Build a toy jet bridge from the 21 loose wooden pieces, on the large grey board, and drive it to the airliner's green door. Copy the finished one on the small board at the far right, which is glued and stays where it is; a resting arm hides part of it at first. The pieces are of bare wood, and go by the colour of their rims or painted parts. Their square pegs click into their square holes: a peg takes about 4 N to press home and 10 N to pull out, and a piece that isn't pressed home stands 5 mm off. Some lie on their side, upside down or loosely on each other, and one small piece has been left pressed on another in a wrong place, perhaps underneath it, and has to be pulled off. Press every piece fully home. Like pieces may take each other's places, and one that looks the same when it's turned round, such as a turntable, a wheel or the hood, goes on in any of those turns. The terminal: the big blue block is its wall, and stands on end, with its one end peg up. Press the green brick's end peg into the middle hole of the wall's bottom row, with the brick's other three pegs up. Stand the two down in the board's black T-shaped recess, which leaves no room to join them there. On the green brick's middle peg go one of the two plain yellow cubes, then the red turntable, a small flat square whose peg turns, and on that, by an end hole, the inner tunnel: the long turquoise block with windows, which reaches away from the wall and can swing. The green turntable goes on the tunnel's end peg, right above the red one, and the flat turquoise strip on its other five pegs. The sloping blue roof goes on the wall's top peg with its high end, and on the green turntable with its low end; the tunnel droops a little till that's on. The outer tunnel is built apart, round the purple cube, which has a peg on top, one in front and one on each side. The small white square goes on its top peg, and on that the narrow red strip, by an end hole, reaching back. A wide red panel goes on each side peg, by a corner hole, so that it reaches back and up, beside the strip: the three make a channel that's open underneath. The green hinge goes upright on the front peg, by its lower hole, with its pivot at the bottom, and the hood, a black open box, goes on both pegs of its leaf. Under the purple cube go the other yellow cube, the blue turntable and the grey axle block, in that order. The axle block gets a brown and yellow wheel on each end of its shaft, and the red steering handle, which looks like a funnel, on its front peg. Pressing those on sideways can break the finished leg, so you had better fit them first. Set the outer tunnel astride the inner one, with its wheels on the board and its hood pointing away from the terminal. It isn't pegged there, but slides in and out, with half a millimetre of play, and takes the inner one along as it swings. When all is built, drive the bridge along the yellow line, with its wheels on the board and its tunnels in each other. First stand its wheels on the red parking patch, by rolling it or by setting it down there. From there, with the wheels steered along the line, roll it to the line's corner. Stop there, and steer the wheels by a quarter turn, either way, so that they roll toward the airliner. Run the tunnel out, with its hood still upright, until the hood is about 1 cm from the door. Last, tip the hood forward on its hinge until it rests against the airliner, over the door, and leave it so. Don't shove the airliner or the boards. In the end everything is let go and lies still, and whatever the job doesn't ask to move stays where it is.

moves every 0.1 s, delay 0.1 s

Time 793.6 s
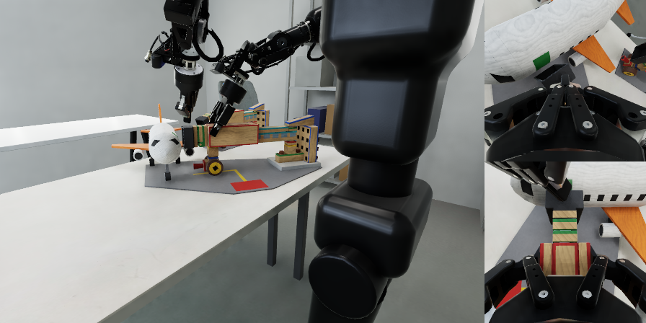C517 R469544460450585485530501405064e562459476 L455532459484588544518458589000e475442373

L494506497
L493505497e503496504
L493505497e504496505
L494504498
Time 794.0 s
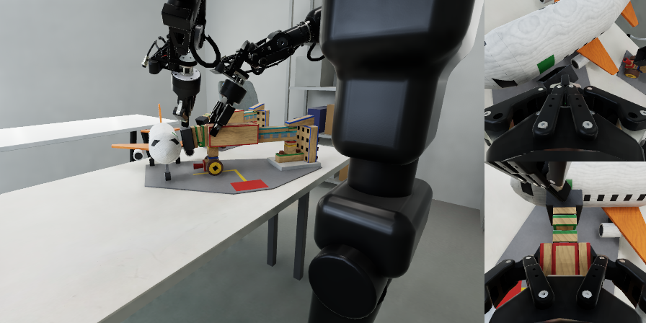C517 R469544460450585485530501405064e562459476 L453534458484588544518458589000e475443374

L495504499
L496503499
L496504498
L495505498
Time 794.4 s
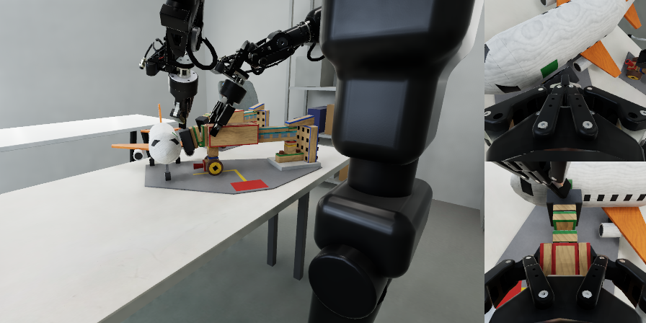C517 R469544460450585485530501405064e562459476 L451534458484588545518458589000e475443374

L496505498e503499504
L497505498e503498505
L498504499
L499502500
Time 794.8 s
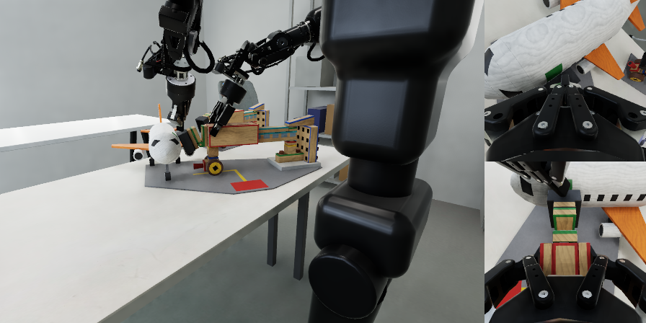C517 R469544460450585485530501405064e562459476 L450536458484588544518458589000e476443375

hold
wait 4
L500502499
L499502499
L499502499
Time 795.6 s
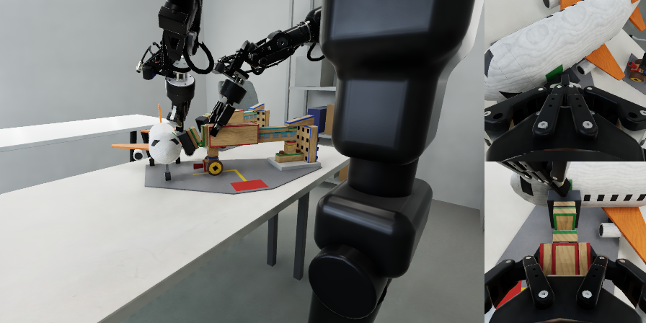C517 R469544460450585485530501405064e562459476 L450537458484588545518458589000e476444375

L499503499
L500502499
L501502499
L501502499
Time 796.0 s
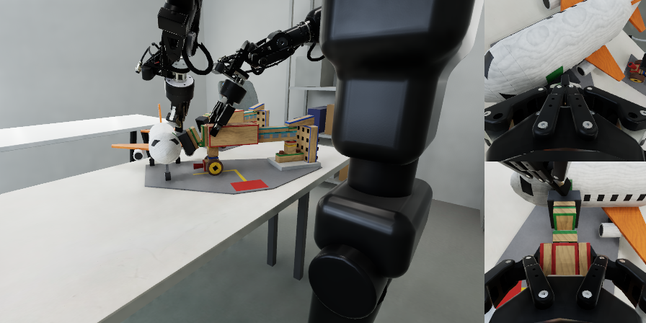C517 R469544460450585485530501405064e562459476 L449537458483588545518458589000e476443375

L501502499
L501502499
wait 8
L502490497
L503480496
R499501500 L502471493
R498501499 L498466492
R499501499500500500520 L497476495
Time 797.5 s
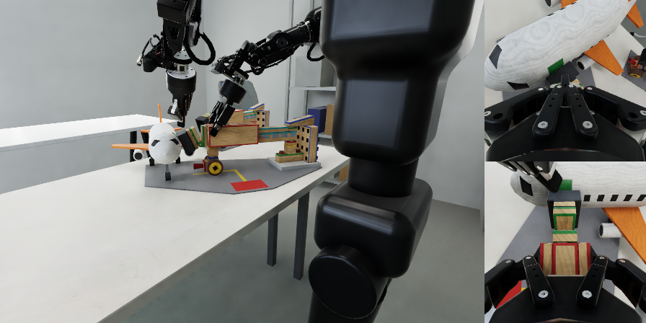C517 R469544460450585485530501404064e562459476 L452530454485589543518460590000e475438372

R500501500500500500520 L497487500
R504485501500500500515 L492490491501499501500e501488494
R506469502 L485485481500500502500e499482485
R508462506 L481482476
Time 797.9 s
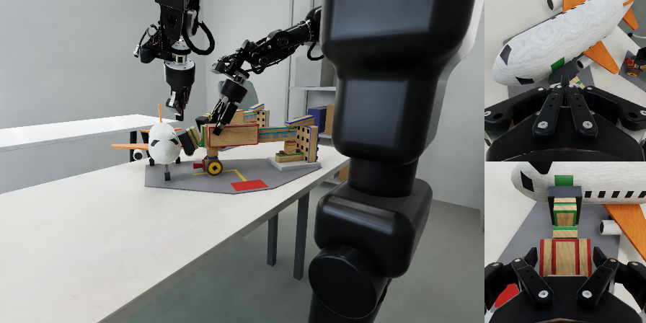C517 R472538461451586486530501405082e565456478 L449526448484589543519460590000e475432367

R511467508 L484482479
R510473508 L487485482
R506480506 L491488489
R505485505 L493491493
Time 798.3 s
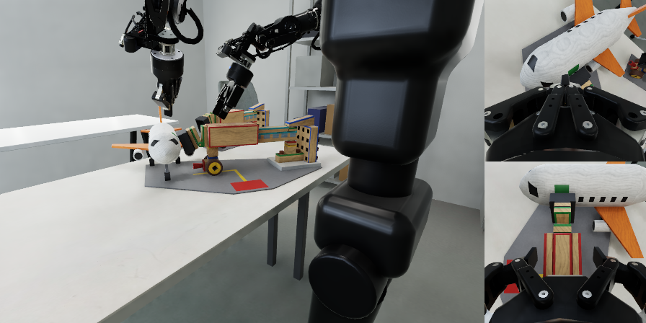C517 R476530464451586486530501405082e570450482 L445522441483589543519461590000e474428361

R507488505 L495492495502499500500
R506488505 L495492495
R504490504 L496493496
R503490502e505489502 L496493497
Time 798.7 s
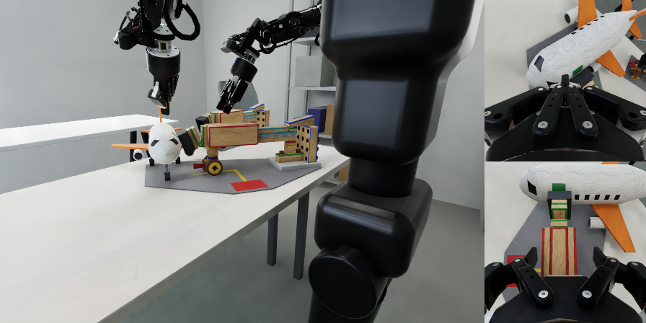C517 R478528466451586486530501405082e572448484 L445521439484589543518460590000e473427359

R503491502e505488502 L496493498e503493498
R504492504 L495493498e503493499
R504492503 L496493498
R502493501 L498494500
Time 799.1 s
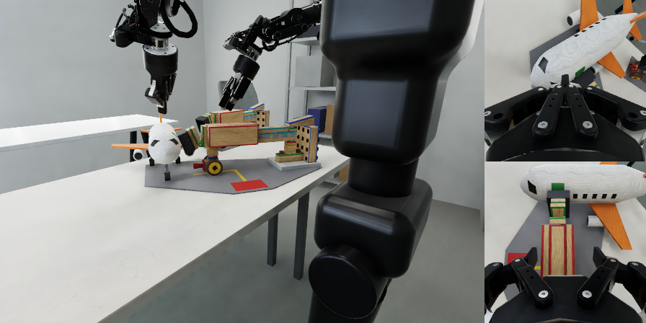C517 R480526467451586486530501405082e574445485 L444520437483589543518460590000e474426358

R500495500 L498495501
R500496499 L498495502
R500497499 L497495502
R499497499 L497495502
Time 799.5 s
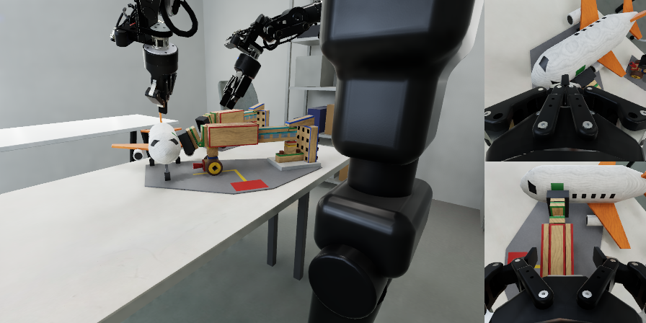C517 R481525468451586486530501405082e575445485 L444520437484589543518460590000e474425358

R499497498 L497495502
R499497499 L498496502
R499498500 L498498501
hold
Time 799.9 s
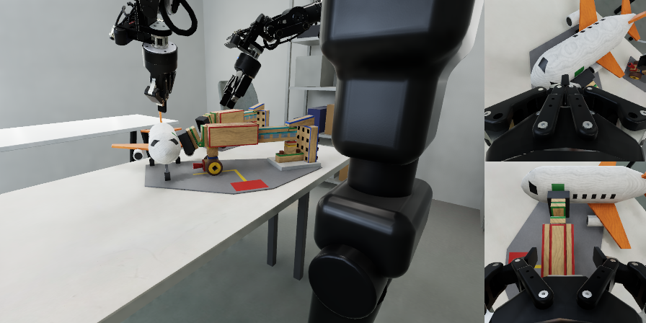C517 R481525467451586485530501405082e575445485 L443519437483588544518459589000e474425357

hold
hold
hold
R511505498501497494460
R523510497502494488460
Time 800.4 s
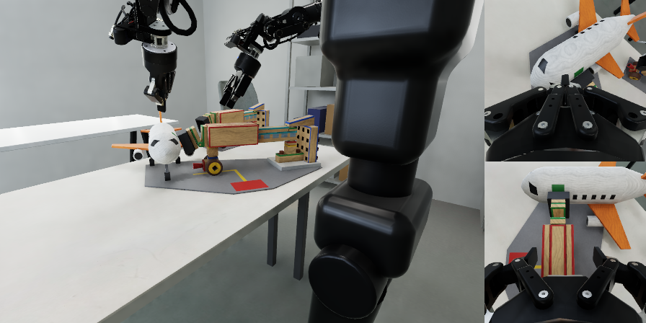C517 R482525467453587485531500405072e574444485 L443519437483588544518459589000e474425357

R529512499504494485460
R530511501505495484460
R531509504506496484460e488480487
R532508507506497484472e488478485
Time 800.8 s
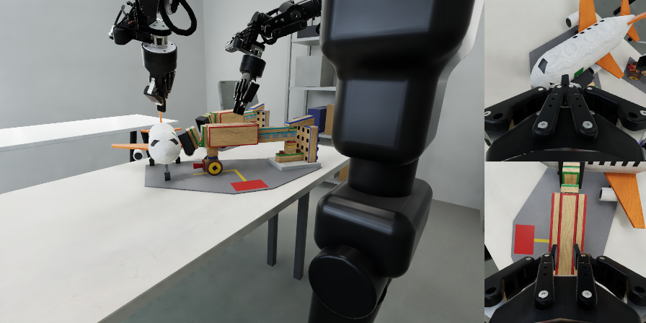C517 R498531467478597487538497407004e571439482 L443519437483588544518459589000e474425357

R531506511508499485491
R528505511508501487500
R520504507506501491500
R515507505504501493500e492489488
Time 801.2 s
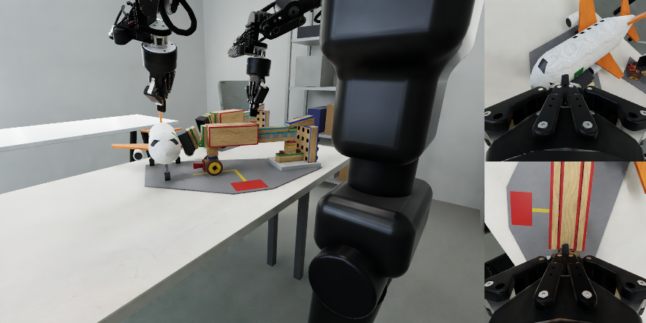C517 R508532472492600496536499407000e568434478 L443519437483588544518459589000e474425357

R513510505504501494500e490489487
R511509507505500495500
R509507504503500496500
R506505502
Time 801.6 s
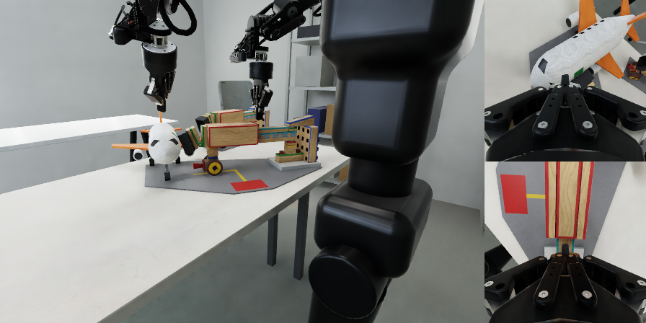C517 R512536474499600500535500406000e565431474 L443519437483588544518459589000e474425357

R503506501e493494490
R501508500e492494489
R501508502
R500508500
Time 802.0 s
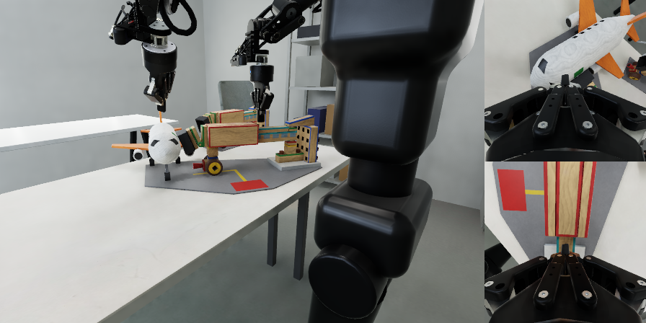C517 R512538474500600500535500406000e563431473 L443519437483588544518459589000e474425357

R501509500
R501507500
R501504500e496497494
R501502500e496496494
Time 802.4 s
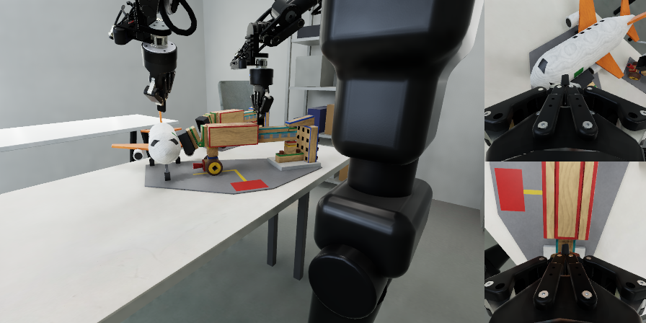C517 R513540473500600500535500406000e562432472 L443519437483588544518459589000e474425357

hold
hold
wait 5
R497500499
R494501498
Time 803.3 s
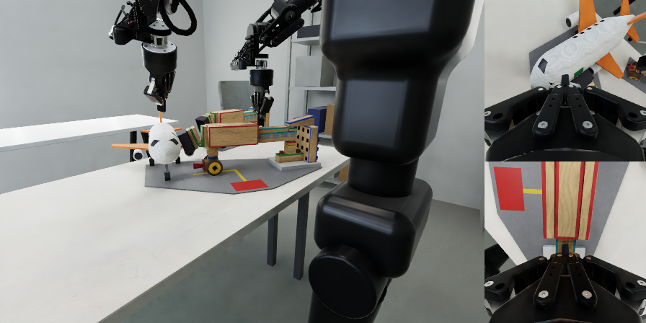C517 R512540473500600500535500406000e561431471 L443519437483588544518459589000e474425357

R494501498
R495500498
R497500499
hold
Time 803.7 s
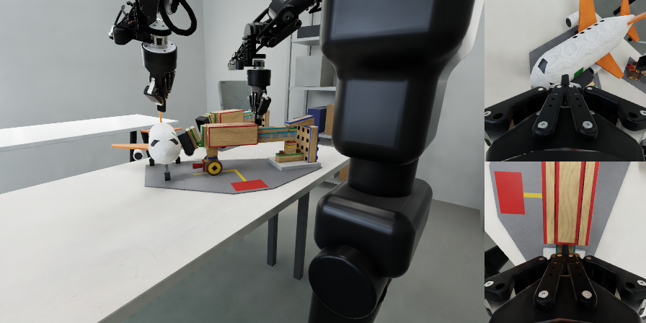C517 R510540473500600500535500406000e560432470 L443519437483588544518459589000e474425357

hold
hold
hold
hold
hold
R499500499
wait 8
R506486503
R514471506
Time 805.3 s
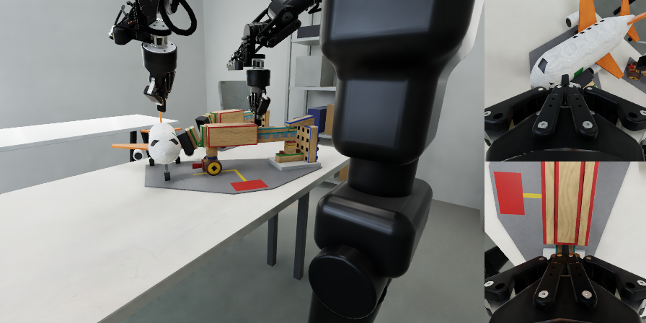C517 R511539472501600500536499407000e562430470 L443519437483588544518459589000e474425357

R521470517502501501500
R524479520
R524487520e517480502
R519489516e512483499
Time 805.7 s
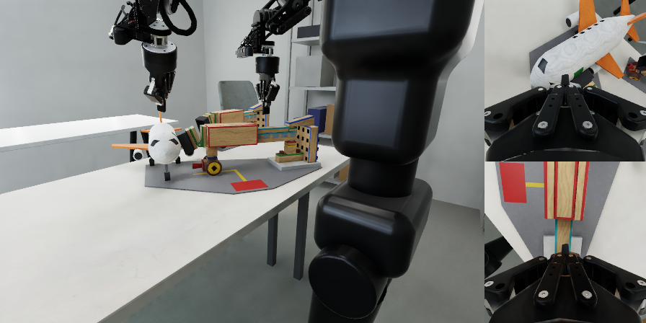C517 R519530477499600500535501407000e568422472 L443519437483588544518459589000e474425357

R513492512
R510494509
R511496508
R512496509
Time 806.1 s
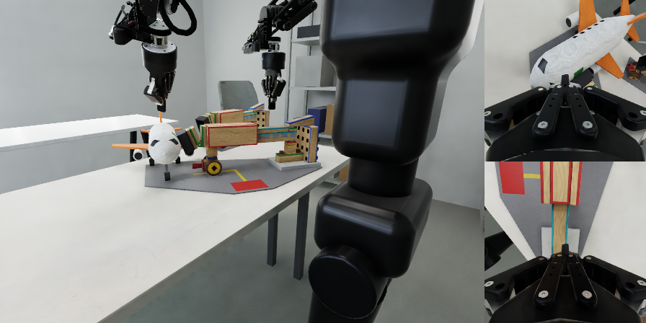C517 R523527480499600501535501406000e572418472 L443519437483588544518459589000e474425357

R510496508
R509496507
R508497506e503494497
R508497506e503494497
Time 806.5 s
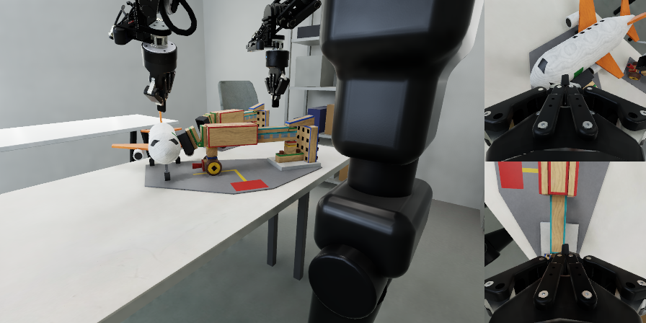C517 R526526482499600501535501406000e574416473 L443519437483588544518459589000e474425357

R509497506
R506498504
R504499504
R503500503
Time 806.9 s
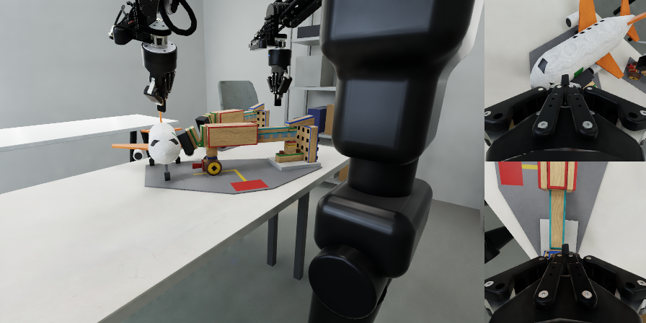C517 R527525483500600501535501406000e575415472 L443519437483588544518459589000e474425357

R503500503
R502500503
R502500503
R502500502
R501500502
hold
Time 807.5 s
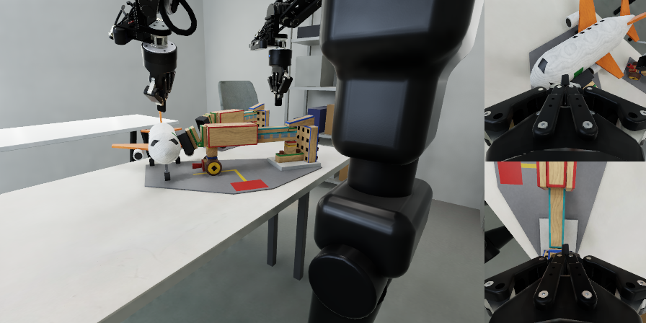C517 R528525484500600501535501406000e575415472 L443519437483588544518459589000e474425357

hold
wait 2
R500500500499500500540 L500500500500500499540
R500500500499500500540 L500500500500500499540
R500500500500500500540 L500500500500499500540
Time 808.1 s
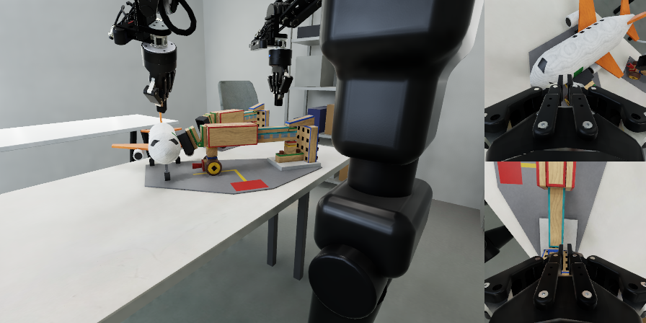C517 R528525484500600501535501406034e575415472 L443519437483588544518459589034e474425357

R500500499500500500533 L500500500500500500533
R500500499500500500521 L501500500500500500520
R500500499500500500510 L500499500500500500510
hold
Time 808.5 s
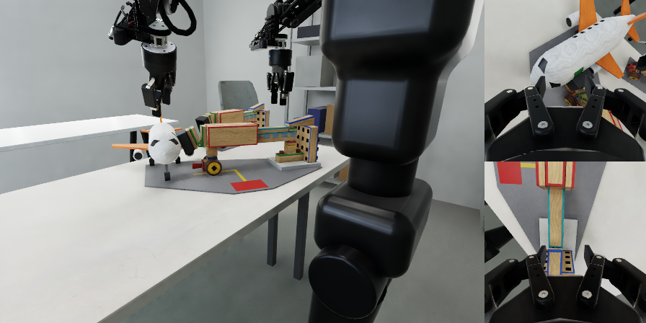C517 R528525484500600501535501406060e575415473 L443519437483588544518459590060e474425357

hold
hold
hold
hold
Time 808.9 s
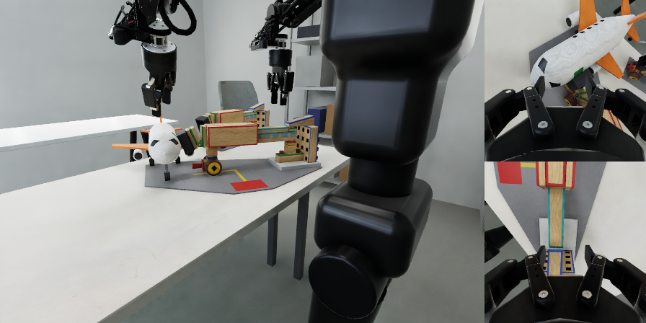C517 R528525484500600501535501406060e575415472 L443519437483588544518459589060e474425357

hold
hold
hold
hold
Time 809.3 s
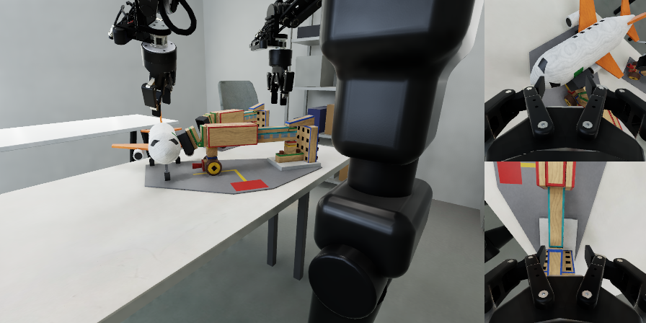C517 R528525484500600501535501406060e575415472 L443519437483588544518459589060e474425357

hold
hold
hold
hold
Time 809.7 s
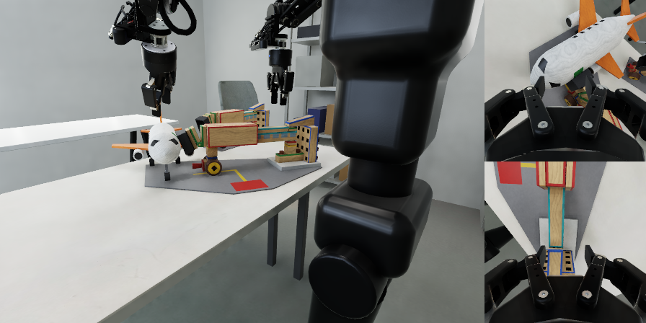C517 R528525484500600501535501406060e575415472 L443519437483588544518459589060e474425357

done
